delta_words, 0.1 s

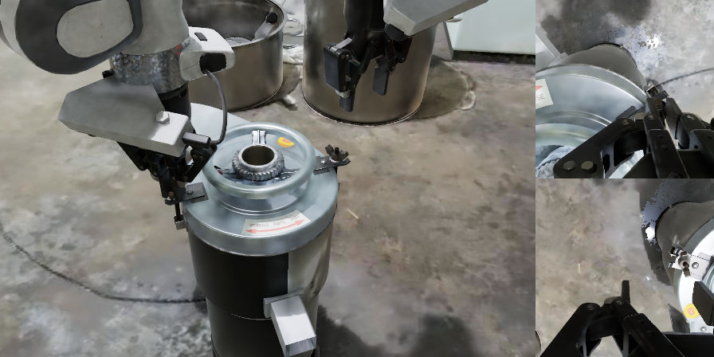R 125 385 612, 0 100 5, -80 3 -60, 60. L -131 459 511, 0 100 0, -93 0 37, 14. Camera 428, -1 66 76, 100 1 0

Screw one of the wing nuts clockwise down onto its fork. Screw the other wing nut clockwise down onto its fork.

R left 1 up 10 near 12 tipnear 2 cw 1 close 1 L right 5 up 3 away 5 cw 28 close 2
